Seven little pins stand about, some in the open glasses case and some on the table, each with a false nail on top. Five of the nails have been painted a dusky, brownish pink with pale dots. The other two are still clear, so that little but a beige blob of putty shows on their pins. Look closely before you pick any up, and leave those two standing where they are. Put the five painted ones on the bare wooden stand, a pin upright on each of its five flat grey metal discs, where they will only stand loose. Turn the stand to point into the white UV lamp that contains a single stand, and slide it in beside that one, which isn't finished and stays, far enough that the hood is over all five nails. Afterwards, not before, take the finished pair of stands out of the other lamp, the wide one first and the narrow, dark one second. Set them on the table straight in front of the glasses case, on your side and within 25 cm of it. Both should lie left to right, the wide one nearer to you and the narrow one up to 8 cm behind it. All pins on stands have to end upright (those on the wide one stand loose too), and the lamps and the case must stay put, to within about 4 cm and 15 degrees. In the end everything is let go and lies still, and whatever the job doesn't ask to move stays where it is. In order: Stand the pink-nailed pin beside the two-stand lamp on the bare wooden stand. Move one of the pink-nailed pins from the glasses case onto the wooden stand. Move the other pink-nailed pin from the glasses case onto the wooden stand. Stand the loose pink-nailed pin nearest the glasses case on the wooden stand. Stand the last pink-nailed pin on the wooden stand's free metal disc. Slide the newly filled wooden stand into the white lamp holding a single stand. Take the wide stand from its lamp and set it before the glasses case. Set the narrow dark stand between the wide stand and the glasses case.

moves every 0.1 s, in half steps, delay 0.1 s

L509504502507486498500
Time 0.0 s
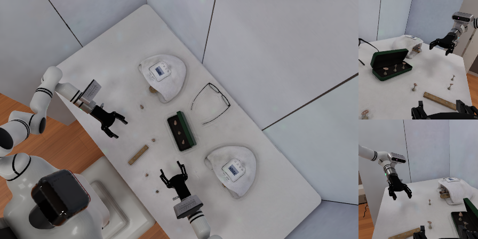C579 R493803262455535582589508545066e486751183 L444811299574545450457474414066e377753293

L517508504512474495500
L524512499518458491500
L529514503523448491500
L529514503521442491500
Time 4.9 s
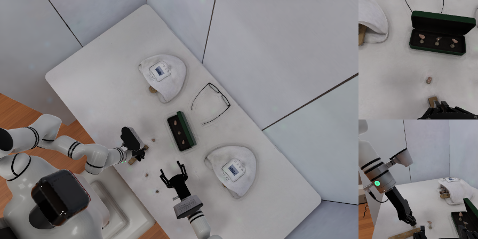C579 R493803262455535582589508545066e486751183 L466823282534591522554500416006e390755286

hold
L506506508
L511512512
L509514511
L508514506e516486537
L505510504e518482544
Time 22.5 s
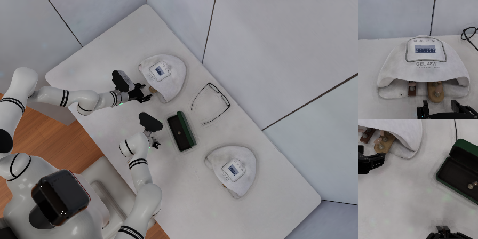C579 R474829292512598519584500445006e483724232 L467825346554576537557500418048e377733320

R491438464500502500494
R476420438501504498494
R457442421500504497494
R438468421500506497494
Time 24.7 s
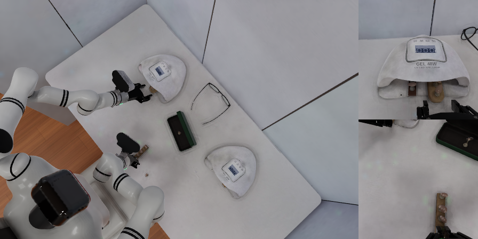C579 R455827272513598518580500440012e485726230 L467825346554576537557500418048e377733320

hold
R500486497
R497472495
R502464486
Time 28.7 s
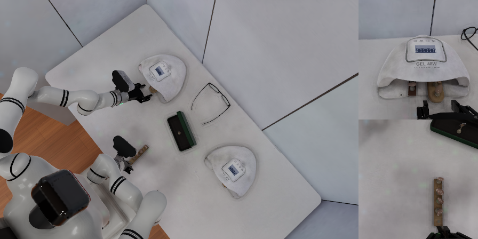C579 R449824266510599512576500434006e484731227 L467825346554576537557500418048e377733320

hold
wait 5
R505506504
R509514508
R508516506
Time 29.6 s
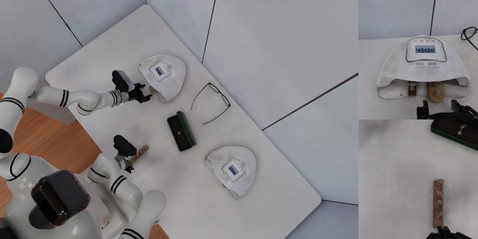C579 R450824267510599512576500435006e484730227 L467825346554576537557500418048e377733320

R503518503e498488512
R499514502e498484514
R503506503
R503502500500502500526
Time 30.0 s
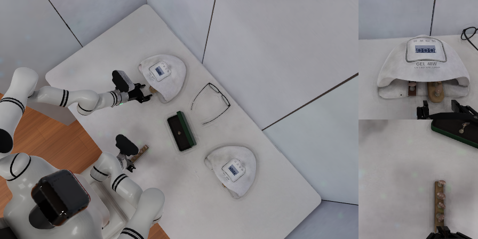C579 R451827268510599512576500435006e484729228 L467825346554576537557500418048e377733320

R501502498500502500526
R500502500500500500520
Re499492507
Re499492507
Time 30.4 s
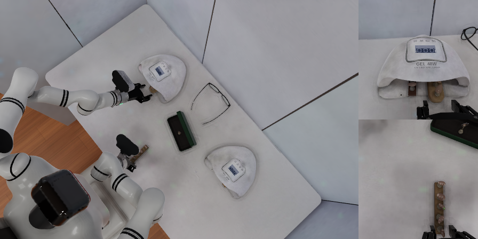C579 R451828268510599512575500434030e484729229 L467825346554576537557500418048e377733320

hold
hold
hold
R497510497501504498500
R494520495501508498500
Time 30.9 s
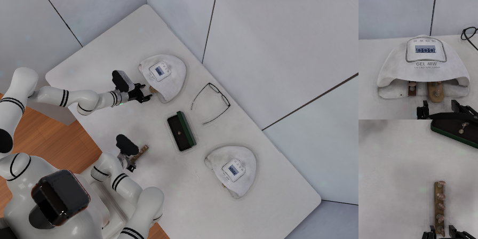C579 R451828268510599512575500434030e483728229 L467825346554576537557500418048e377733320

R491524495501506498500
R494524495501506498500
R495516496
R494508498
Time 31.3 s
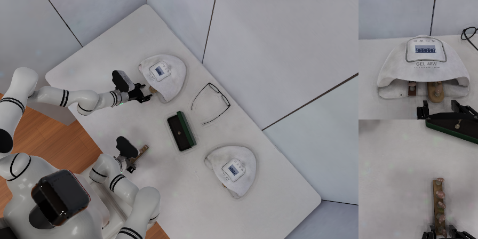C579 R450832267512598513572500430030e481730229 L467825346554576537557500418048e377733320

R497504500499500502492
R498504499499500502492
R498502499500500500491
R498502499500500500495
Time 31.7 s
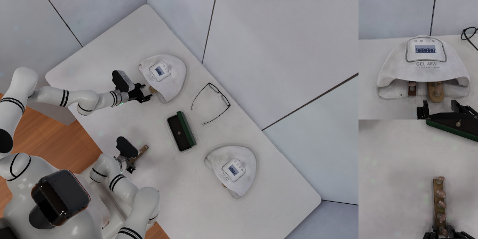C579 R450833267512598512572500430022e480731229 L467825346554576537557500418048e377733320

R498502499500500500494
Re500492506
R498502499500500500481e500492506
R498502499499500502481
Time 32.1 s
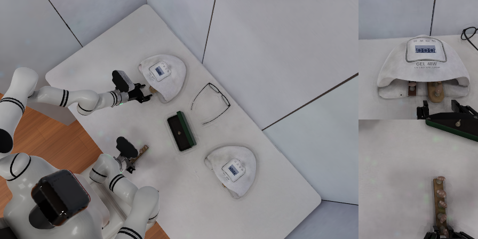C579 R450833267512598512572500430018e480730229 L467825346554576537557500418048e377733320

R498494499499500502482
R498486499500500500482
R518478491500500500482
R537476484
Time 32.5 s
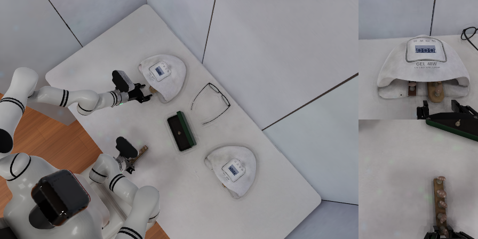C579 R450831266512599512572500431018e482729229 L467825346554576537557500418048e377733320

R568482469501506498490
R586488457501506498490
R604492452500506497490
R607494452501506498490
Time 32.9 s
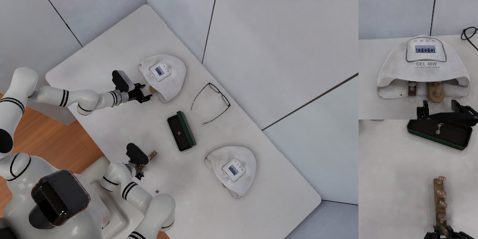C579 R462828259512599512571500430018e494726222 L467825346554576537557500418048e377733320

R606496449500506500490e569500406
R606498449500508500490e558504397
R606502446498512499490
R605500447500508500490
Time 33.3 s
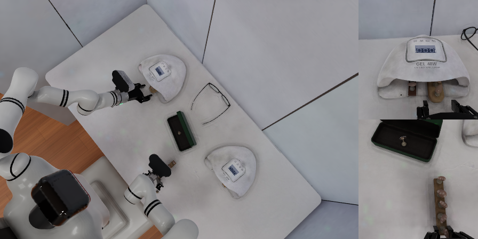C579 R483828249512599512569500427018e507725205 L467825346554576537557500418048e377733320

R604500452500508500490e535480412
R606502449498510499490e526484414
R604504452500510500490
R604502457500508500490
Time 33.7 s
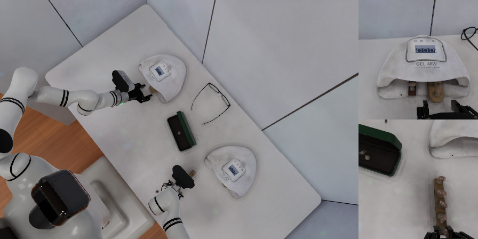C579 R503828240512599511567500425018e514721190 L467825346554576537557500418048e377733320

R591498473501508498490
R577498484501506498490
R548498499e502498486
R532498506e500504494
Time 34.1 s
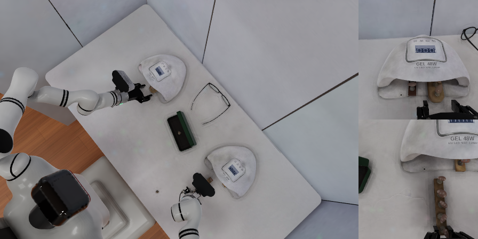C579 R520828234514599510565499424018e516716183 L467825346554576537557500418048e377733320

R509500505
hold
R499498504
R500498506
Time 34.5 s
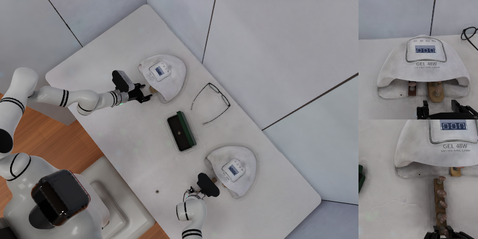C579 R523829235513599510564499423018e516716182 L467825346554576537557500418048e377733320

R500498506
R502498504
hold
hold
hold
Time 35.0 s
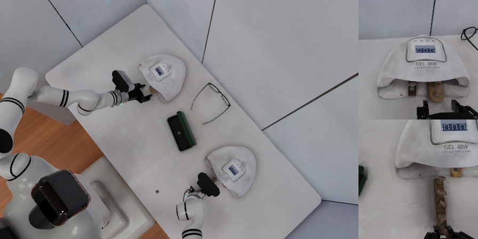C579 R523828235513599511564500423018e516716182 L467825346554576537557500418048e377733320

hold
R506500505
R514502512
R528504526
R537504540
R545504546
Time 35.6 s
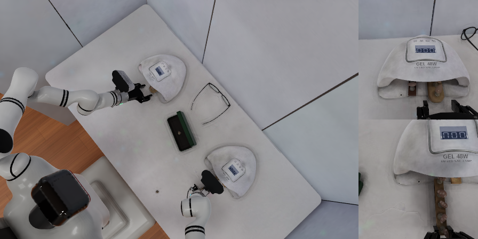C579 R528829238514599510564499423018e516717186 L467825346554576537557500418048e377733320

R544504547
R541506545
R535506543
R521506531
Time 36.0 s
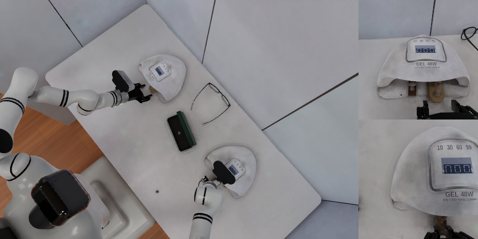C579 R538830246514598511564499423018e514719194 L467825346554576537557500418048e377733320

R509506521
R502506510
R500506506
R497504503502500501514
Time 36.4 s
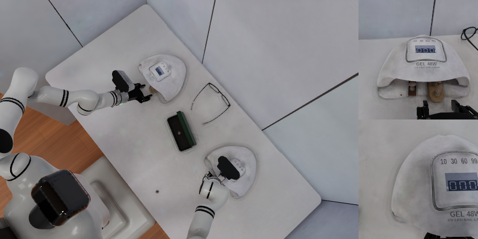C579 R541831250514598511564499423018e512720199 L467825346554576537557500418048e377733320

R496504502502500501511
R497502500500500500509
R498504496
R497502497501500498500
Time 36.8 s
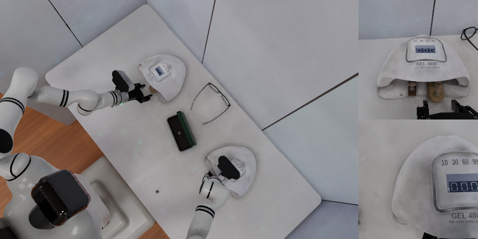C579 R541831250514598511563500423028e512721199 L467825346554576537557500418048e377733320

R498500499505500494500
R504498495510500485500
R505498497515500479500
R504498498518496476500
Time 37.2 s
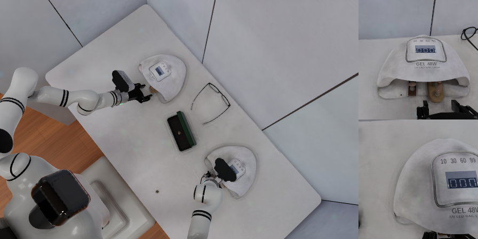C579 R541830251521596517562500422028e513721194 L467825346554576537557500418048e377733320

R506496500519496474500e495526438
R504498498519496474500e483544433
R501500496521498476500
R494502498519498477500
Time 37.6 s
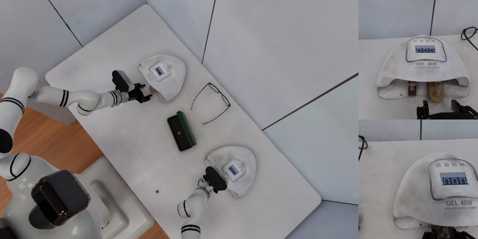C579 R543829251538588530563500422028e511725183 L467825346554576537557500418048e377733320

R494500500518500479500
R494502500513500485500
R494502500509500489500
R495500503505500497500
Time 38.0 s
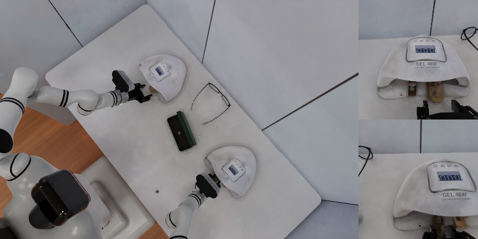C579 R543829251549578539563499423028e505734174 L467825346554576537557500418048e377733320

R493500502
R497498503
R497498503
R496498505
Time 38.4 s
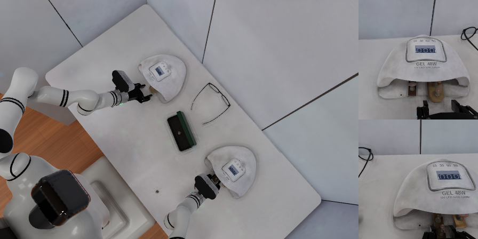C579 R543830251550577540563499423028e504736173 L467825346554576537557500418048e377733320

R497498503
hold
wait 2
R500502500500502500495
R500502500500504500495
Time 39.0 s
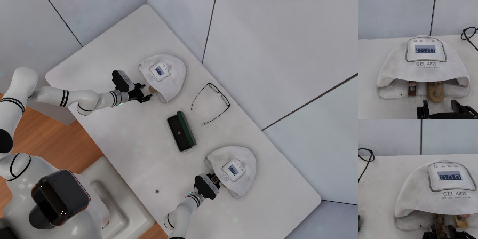C579 R543829251549577540563500422027e503736173 L467825346554576537557500418048e377733320

R500502500500502500492
R502502501501502498495
R501502498500502500493
R498504499500502500495
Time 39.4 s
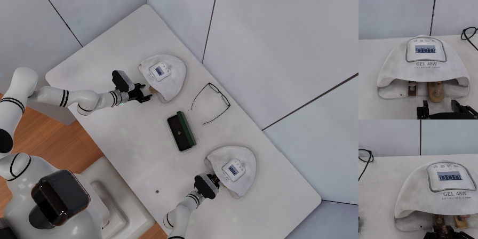C579 R543830252550577540562500422019e503736173 L467825346554576537557500418048e377733320

R500502500500500500481
R500502500500500500481
R506500502500500500482
R510498506
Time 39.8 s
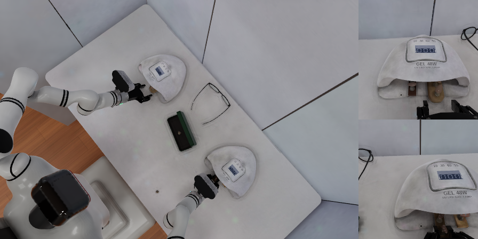C579 R543830252550577540562500422018e503736174 L467825346554576537557500418048e377733320

R520498517
R527498523
R525498526
R519498524
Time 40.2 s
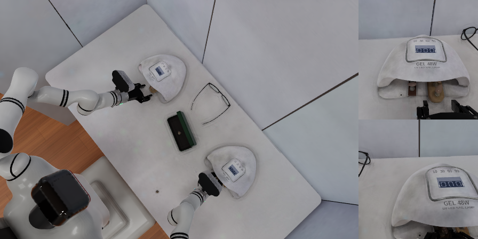C579 R547830254550577539562500421018e504735177 L467825346554576537557500418048e377733320

R513500519502498501490
R507500514
R502502507500498500514
R499502504500498500512
